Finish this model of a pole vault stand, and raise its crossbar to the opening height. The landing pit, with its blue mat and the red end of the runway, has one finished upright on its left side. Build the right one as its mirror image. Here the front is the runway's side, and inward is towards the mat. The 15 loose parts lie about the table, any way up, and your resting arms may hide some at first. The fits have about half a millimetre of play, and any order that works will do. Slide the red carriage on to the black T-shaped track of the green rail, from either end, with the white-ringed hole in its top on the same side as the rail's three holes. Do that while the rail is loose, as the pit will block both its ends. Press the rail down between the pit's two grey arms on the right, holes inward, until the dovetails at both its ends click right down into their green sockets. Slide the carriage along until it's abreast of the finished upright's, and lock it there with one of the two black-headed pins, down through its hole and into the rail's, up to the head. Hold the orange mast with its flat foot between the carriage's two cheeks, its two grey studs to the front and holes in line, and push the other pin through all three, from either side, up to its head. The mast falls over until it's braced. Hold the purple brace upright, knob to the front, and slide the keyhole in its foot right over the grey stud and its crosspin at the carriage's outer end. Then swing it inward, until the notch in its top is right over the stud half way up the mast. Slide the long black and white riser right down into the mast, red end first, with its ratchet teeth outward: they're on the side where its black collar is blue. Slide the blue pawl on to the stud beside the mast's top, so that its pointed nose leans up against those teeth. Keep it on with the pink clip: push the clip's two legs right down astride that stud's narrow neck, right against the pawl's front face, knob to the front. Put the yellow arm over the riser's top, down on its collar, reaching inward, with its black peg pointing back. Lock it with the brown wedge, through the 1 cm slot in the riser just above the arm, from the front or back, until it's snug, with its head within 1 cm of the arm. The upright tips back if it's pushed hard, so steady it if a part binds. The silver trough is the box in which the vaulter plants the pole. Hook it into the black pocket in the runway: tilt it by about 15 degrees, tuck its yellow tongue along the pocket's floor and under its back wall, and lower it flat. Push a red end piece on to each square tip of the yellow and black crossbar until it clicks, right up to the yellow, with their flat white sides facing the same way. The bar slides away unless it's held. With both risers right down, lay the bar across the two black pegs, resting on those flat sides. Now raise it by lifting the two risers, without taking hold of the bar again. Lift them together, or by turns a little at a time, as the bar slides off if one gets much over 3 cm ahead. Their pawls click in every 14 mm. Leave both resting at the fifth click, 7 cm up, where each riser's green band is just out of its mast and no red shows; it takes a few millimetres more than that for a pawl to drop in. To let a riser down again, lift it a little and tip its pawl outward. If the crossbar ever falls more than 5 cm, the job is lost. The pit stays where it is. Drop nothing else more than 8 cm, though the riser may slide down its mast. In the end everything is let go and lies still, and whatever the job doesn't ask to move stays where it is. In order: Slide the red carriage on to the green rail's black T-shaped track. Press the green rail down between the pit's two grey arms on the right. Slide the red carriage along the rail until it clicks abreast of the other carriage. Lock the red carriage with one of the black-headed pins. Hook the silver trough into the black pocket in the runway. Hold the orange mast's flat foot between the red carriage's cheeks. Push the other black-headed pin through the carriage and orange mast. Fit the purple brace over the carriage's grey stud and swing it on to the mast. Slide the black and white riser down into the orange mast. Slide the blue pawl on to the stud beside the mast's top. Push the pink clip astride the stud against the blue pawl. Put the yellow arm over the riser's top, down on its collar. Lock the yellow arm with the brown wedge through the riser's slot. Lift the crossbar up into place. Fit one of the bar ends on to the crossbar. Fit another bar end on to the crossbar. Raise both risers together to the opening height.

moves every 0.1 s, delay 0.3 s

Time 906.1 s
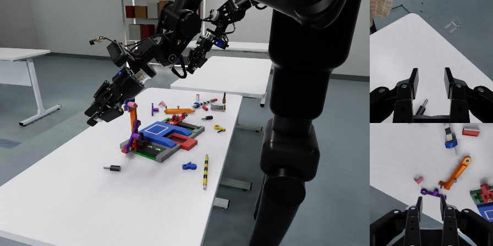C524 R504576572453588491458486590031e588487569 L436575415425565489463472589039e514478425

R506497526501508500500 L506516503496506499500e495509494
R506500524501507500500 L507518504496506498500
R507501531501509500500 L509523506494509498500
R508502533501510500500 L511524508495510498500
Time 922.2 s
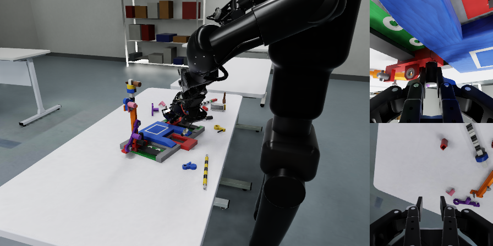C524 R509575594452588504480484597031e589487570 L486610506467570563411500454017e513528415

L500501500
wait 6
L500500500
L500499500
hold
hold
hold
hold
L500500500500500500514
L500500500500500500507
hold
hold
hold
hold
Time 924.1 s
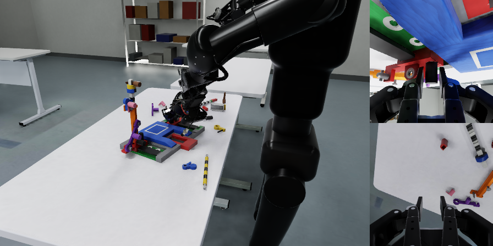C524 R509575594452588504480484597031e590487570 L486610506467570563411500454024e513527415

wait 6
R507506492499503500500 L504491492
R515512485499505500500 L508482485
R521516479497506501509 L505479476499501501500
R523516479497506501509 L501479471498502501500
R522516482497505500506 L498483473497502501500
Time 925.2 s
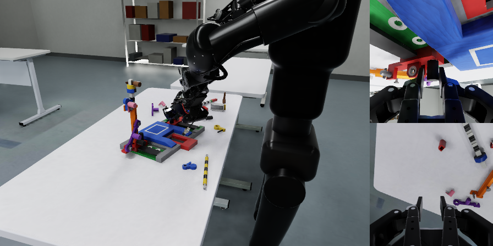C524 R511578591452588506483485597031e592487571 L488607503467570563411500454023e512525411

R521515481497506500508 L495484472496503502500
R522517479497507501507 L495484468495504502500
R524518477497506500500 L493484466495504503500
R516512487498504499500 L495490480497502502500
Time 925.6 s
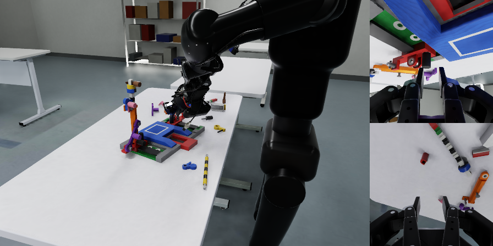C524 R519584584452587507492488599042e598487572 L489599492468572561410497457023e509517401

R515512487498504500500 L495491480497502501500
R519515483498506501500 L495488473495504501500
R525519477497506500500 L490485466494504503500
R517513487498504499500 L494490480497503502500e504490482
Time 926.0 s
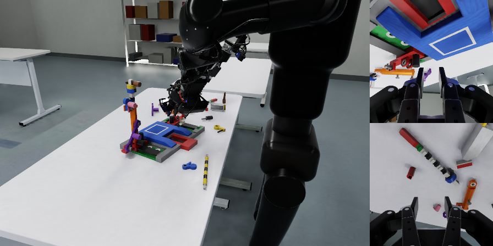C524 R526589577451587508499490599045e602489573 L487595482470575559408493462023e509509393

R518513486498504499500 L494491479497503502500e505491482
R520515483498506501500 L495489472495504502500
R526521477496506499500 L490486466494504503500
R518514486498504499500 L494490480497503501500
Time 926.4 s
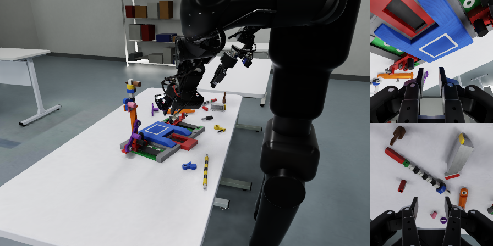C524 R532594570451586510507492599045e603491574 L485590472471578556406488468023e510503385

R516513486498503499500 L493491479496503502500
R518515483498505500500 L492489472494505502500
R524518478497505499500 L489487467494504503500
R517513485497503498500 L492491480497502502500
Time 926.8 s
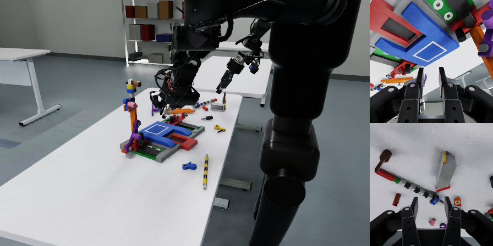C524 R539600564450586511514496599045e603494575 L482586461472581552405483475023e513497379

R512510489498502499500 L494492479496503502500
R511509489499503500500 L491490472494505502500
R515512485498503499500 L488487466493505503500
R510508490 L491492479496502502500
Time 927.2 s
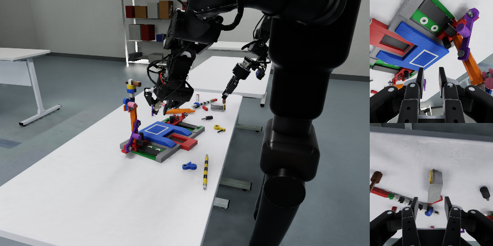C524 R545604558451586511520498598045e602498575 L480582451472583548404478482023e517491373

R506504496 L491493479496502502500
R502501499 L490491472494506503500
L485487466493505504500
L491492480496502502500
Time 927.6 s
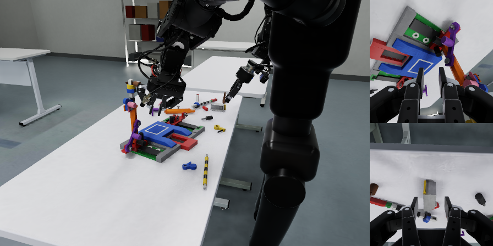C524 R548607555452587511522500598045e601500575 L477579441473586543404475491023e521487369

Re493497499 L490493480496503502500
Re492497498 L489492472493506502500
R496498499 L484490466492506504500
L490493481496504503500
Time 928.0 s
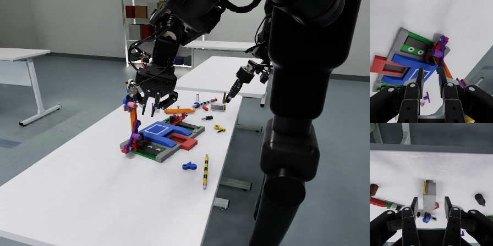C524 R550608555453587512523500597045e600500575 L473575430473589538404471500023e524484366

L489494480495503502500
L486494472492506503500
L482492467492507504500
Re491497498 L490495481496504502500
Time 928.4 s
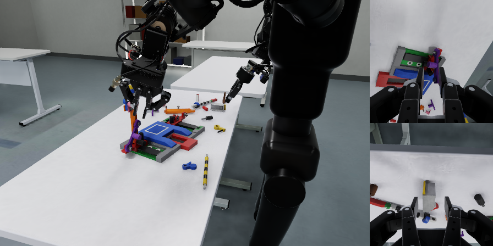C524 R549607554452587511522500598045e599499575 L468572420473591532406468510023e526482364

Re490496498 L489496481495503502500
R496498499 L485497474491507503500e498491507
L482496472491507504500e497490509
L480496473491508504500
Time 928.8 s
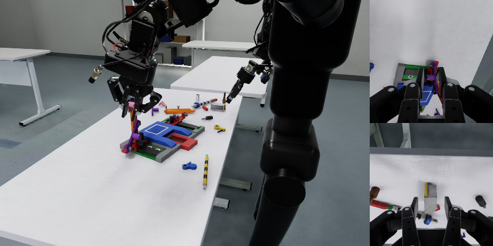C524 R549607554452587511522500598045e598499574 L463570410471592526409465521023e527481364

L479498471490508504500
L483500476491506503500
Re491497498 L482502478491507503500
Re490497497 L478503475489510504500e488496518
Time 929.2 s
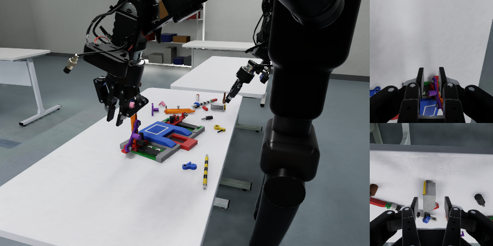C524 R549607555452587511522500597045e597498574 L455569398468593516414464536023e525479367

R497499499 L482503480491507503500e490494518
L481502484491506503500
L480504484492508504500
L483506484492507503500
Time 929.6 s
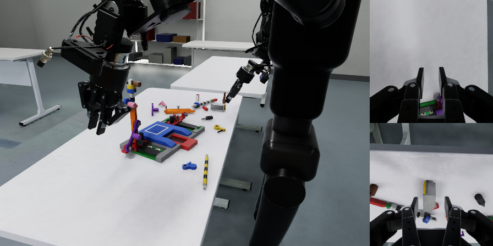C524 R549607554452587511522500598045e595497574 L447570388465593508420466550023e522479372

L490504490495503501500e492500513
Re491497497 L491505495496503501500e492500515
Re490497497 L489504495495504502500
R498499499 L490505495495504502500
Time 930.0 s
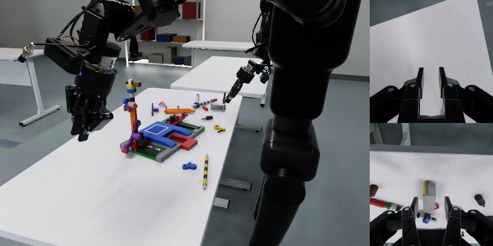C524 R549607554452587511522500598045e594497573 L441572383462592502426468559023e518480376

L492505496496503501500
L494504497497503501500
L494504497497503501500
Re491497497 L494504496497502501500e495502510
